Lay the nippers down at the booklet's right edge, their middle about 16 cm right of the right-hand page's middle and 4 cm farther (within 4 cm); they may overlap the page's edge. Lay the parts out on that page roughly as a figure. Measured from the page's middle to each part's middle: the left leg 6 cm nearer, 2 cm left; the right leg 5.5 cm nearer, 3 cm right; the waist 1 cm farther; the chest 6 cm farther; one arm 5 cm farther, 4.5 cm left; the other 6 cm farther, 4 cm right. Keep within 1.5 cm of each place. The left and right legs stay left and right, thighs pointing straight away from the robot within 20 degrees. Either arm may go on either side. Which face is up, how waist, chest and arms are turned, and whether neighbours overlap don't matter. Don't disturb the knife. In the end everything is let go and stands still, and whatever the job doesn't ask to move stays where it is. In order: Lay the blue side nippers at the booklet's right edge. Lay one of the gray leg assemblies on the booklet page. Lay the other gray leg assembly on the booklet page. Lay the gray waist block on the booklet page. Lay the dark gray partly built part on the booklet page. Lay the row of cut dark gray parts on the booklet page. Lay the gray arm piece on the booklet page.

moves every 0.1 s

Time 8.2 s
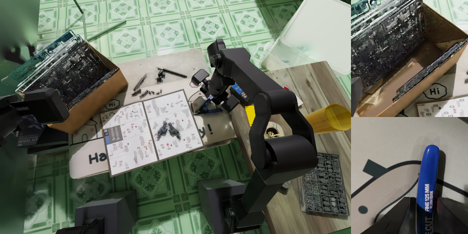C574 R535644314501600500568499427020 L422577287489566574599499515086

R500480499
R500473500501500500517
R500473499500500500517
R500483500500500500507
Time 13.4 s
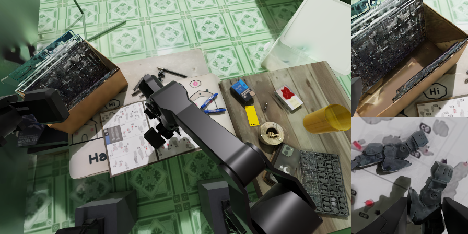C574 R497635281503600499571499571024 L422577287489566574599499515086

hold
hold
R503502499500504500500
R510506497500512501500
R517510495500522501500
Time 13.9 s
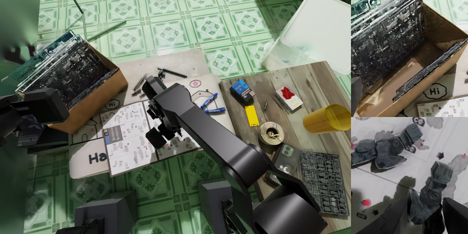C574 R500636280503600499578499563024 L422577287489566574599499515086

R521511493500527500500
R520511492500526500500
R514508494500518500500
R506503498501508500500
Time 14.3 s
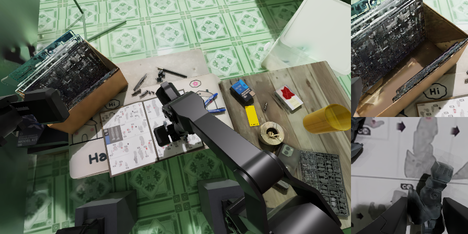C574 R506640278502600498593498537024 L422577287489566574599499515086

hold
hold
hold
hold
R500506501500500501500
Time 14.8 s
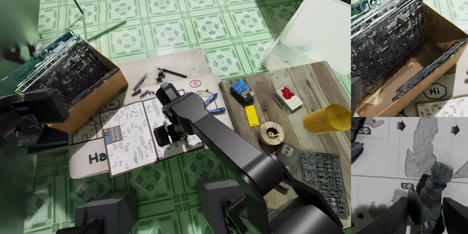C574 R506640278502600499593498537024 L422577287489566574599499515086

R500511500
R500510500500500501500
R500506500
R499504500
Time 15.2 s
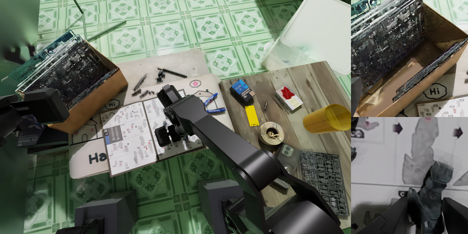C574 R506643278501600499593499536024 L422577287489566574599499515086

R500503500500500500514
R500501500500500500514
R500500499500500500509
hold
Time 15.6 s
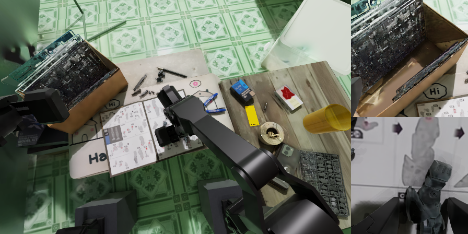C574 R506644278501600499593499536036 L422577287489566574599499515086

hold
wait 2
R500490500
R500481500
R499474500
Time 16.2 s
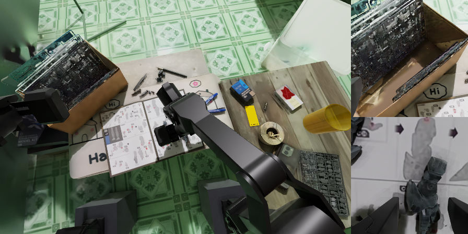C574 R506639278501600499593499537036 L422577287489566574599499515086

R500473499
R500483500
R500494500
hold
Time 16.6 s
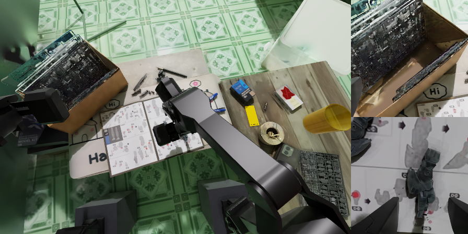C574 R506633278501600499593499537036 L422577287489566574599499515086

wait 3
R500500500500501500500
R497500501500504500500
R494501502500509500500
R491501503500515501500
R488500503500518501500
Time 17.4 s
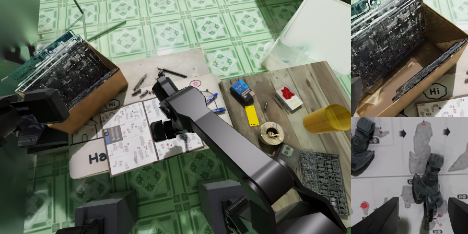C574 R504634279501600499597499523036 L422577287489566574599499515086

R486500504500521500500
R484501504500523500500
R483501504500524500500
R482501504500525501500
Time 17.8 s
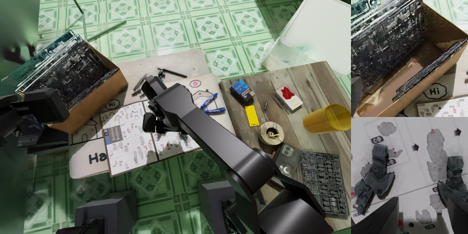C574 R497634280501600499600499491036 L422577287489566574599499515086

R483502503500525501500
R483502503500524500500
R485502502500522500500
R486502502500520500500
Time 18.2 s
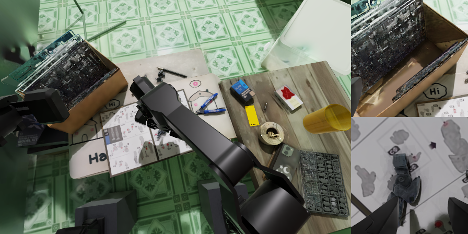C574 R491635281501600499592498461036 L422577287489566574599499515086

R488502502500517501500
R491501502500512501500
R495500500500507500500
R498500500500503500500
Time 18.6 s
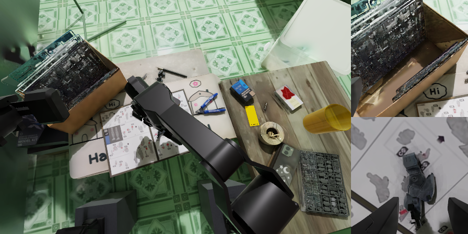C574 R488636282501600499585498447036 L422577287489566574599499515086

hold
hold
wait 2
R500506500
R499512500
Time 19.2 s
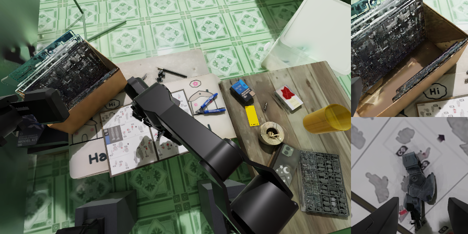C574 R488637281501600499585498447036 L422577287489566574599499515086

R499512499
R499511500
R499512500
R499511500
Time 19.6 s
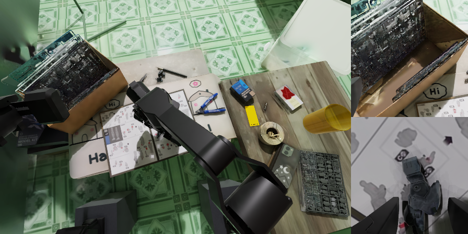C574 R488642281501600499585498447036 L422577287489566574599499515086

R500508500
R500506500
R500504500
R499503500
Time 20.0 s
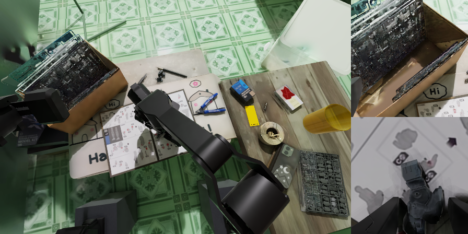C574 R488644281501600499585498447036 L422577287489566574599499515086

R500502499500501500484
R500500500500500500484
R500500500500500500493
hold
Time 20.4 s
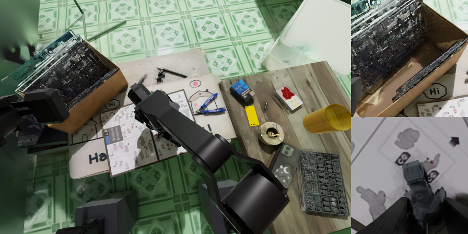C574 R488644281501600499584499446024 L422577287489566574599499515086

hold
hold
R500494500500500500506
R500488500
R500478500
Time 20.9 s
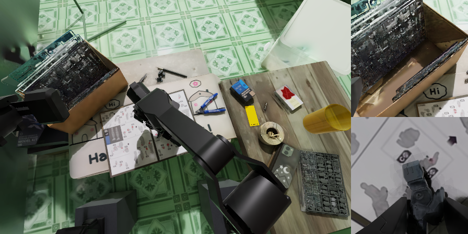C574 R488641281501600499584498446024 L422577287489566574599499515086

R500472500
R500481500
R500494500
hold
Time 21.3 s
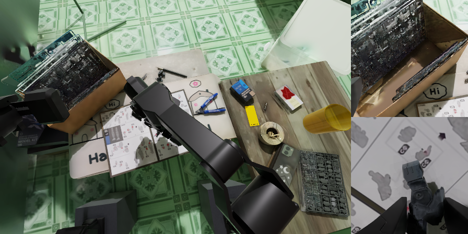C574 R488635281501600499584499446024 L422577287489566574599499515086

hold
hold
R501500499500498500500
R504502497501492499500
R507505494501485499500
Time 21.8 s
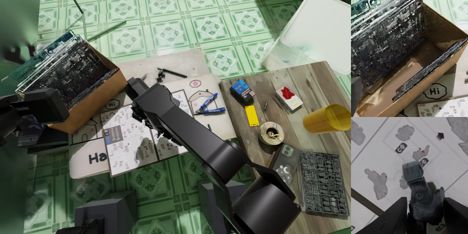C574 R489636280501600499588498452024 L422577287489566574599499515086

R510507491500479500500
R512508489500475500500
R513508488500475500500
R512508488500477500500
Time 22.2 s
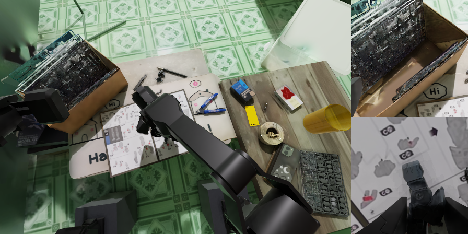C574 R493639276502600499599498483024 L422577287489566574599499515086

R509507491500481500500
R506504494500487500500
R503501498500495500500
hold
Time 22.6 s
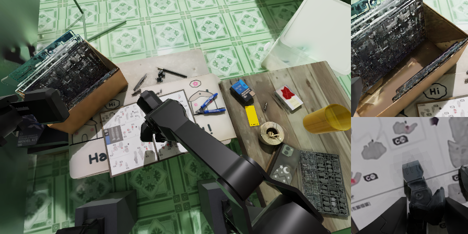C574 R496640274501600499600499498024 L422577287489566574599499515086

hold
hold
hold
R500504500
R500509500
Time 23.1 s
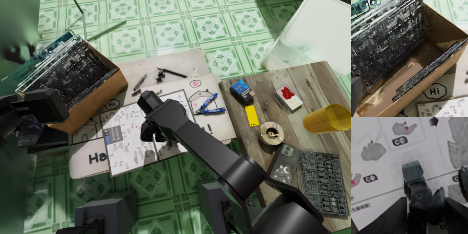C574 R496641274501600500600499497024 L422577287489566574599499515086

R500509499
R500506500
R500503499500499500515
R500501500500499500515
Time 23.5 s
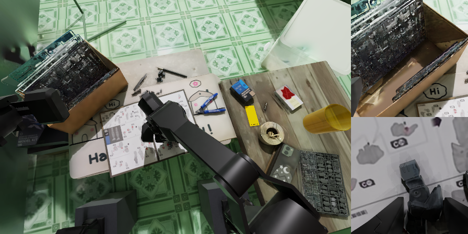C574 R496643274501600500600499497029 L422577287489566574599499515086

R500501500500499500509
hold
hold
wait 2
R500490499
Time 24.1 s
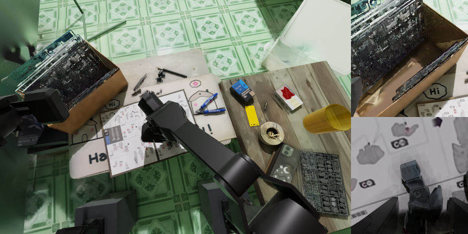C574 R495643274501600500600499498037 L422577287489566574599499515086

R500480499
R499473500
R500472500
R500483500
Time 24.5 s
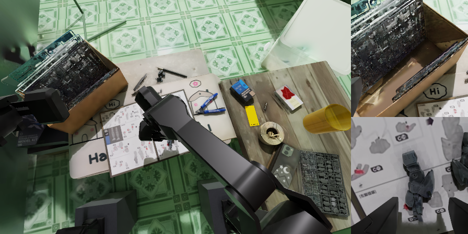C574 R496634274501600500600499498037 L422577287489566574599499515086

R500494500
hold
hold
R498499503
R494498513501499500500
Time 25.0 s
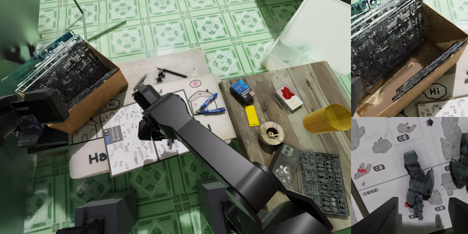C574 R495633275501600500600499498037 L422577287489566574599499515086

R489497526504498501500
R485496538506496502500
R483497548507495502500
R482497556508495502500
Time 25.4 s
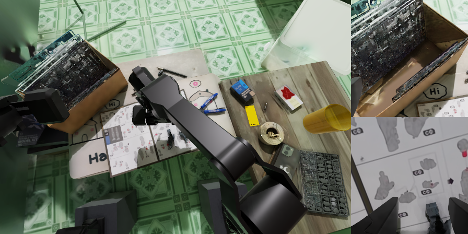C574 R489632291498600507600502504037 L422577287489566574599499515086

R483498561510495501500
R484500563510494501500
R487502563510494500500
R491503560510495500500
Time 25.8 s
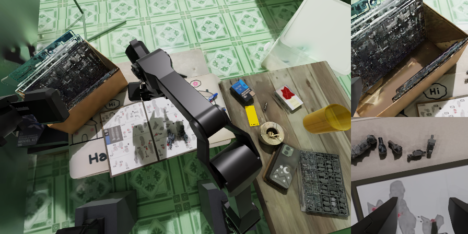C574 R483633315496598520599502512037 L422577287489566574599499515086

R495504555510495500500
R498505548509496499500
R500505539507497499500
R500503529505498499500
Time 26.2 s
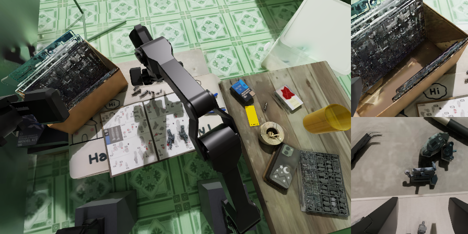C574 R482636333495595530599500517037 L422577287489566574599499515086

R501502517503498499500
R500500507
hold
hold
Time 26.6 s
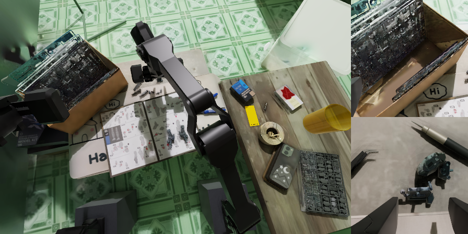C574 R483637336495595531598499519037 L422577287489566574599499515086

hold
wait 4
R500502500500500500506
R499503501500500500506
R499504501500499500500
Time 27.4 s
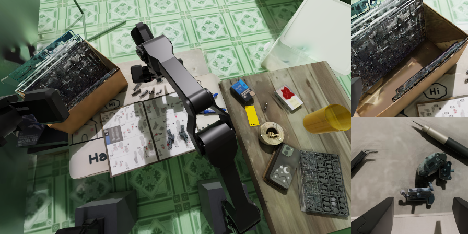C574 R482637337495595531598499519043 L422577287489566574599499515086

R499505501
R499506500
R499506500500499500500
R499505500
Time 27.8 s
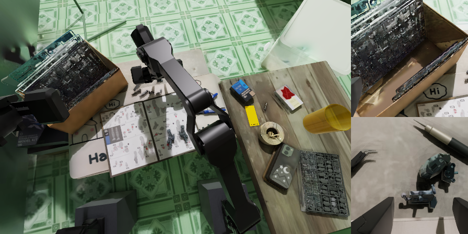C574 R482639337495595532598499520043 L422577287489566574599499515086

R499504501500498501500
R499504501
R500505500
R500505500
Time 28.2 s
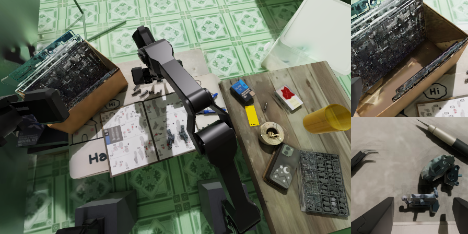C574 R482641337494595532598500521043 L422577287489566574599499515086

R500506500
R500505501
R499505501
R500506500
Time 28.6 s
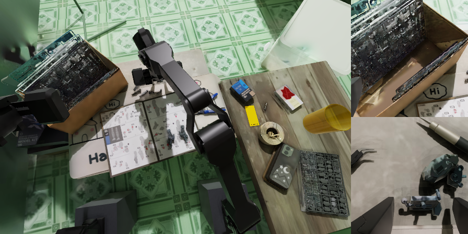C574 R482643337494595532598500521043 L422577287489566574599499515086

R500504501
R500505500
R499504500
R499504500
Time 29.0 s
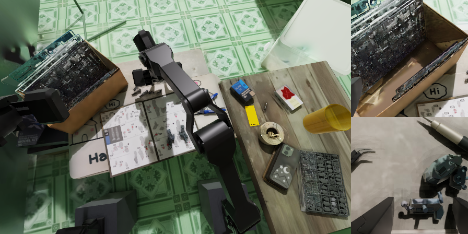C574 R482644338493595532598500521043 L422577287489566574599499515086

R500505500
R500505500
R500500500
R500500500
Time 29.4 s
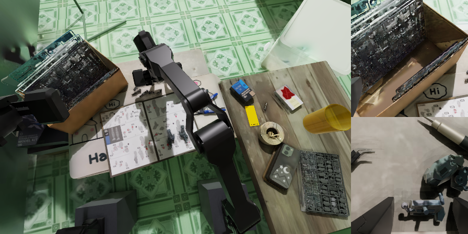C574 R482645338493595532598500521043 L422577287489566574599499515086

hold
hold
R500500500
R500499500
R500498500500500500475
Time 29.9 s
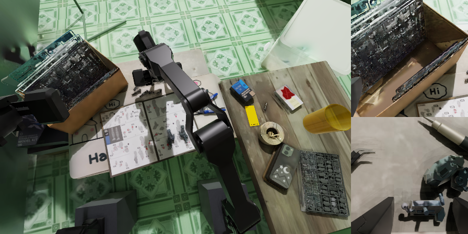C574 R482645338494595532598500521036 L422577287489566574599499515086

R499499500500500500475
R500500500500500500488
hold
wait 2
R500494499500500500506
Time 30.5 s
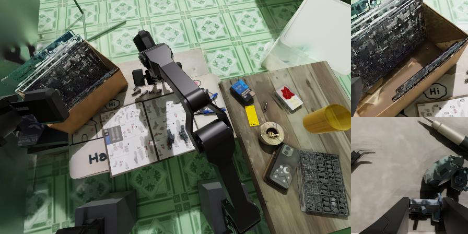C574 R482644338494595531598500521022 L422577287489566574599499515086

R500488499
R501476496
R502467493
R501477496
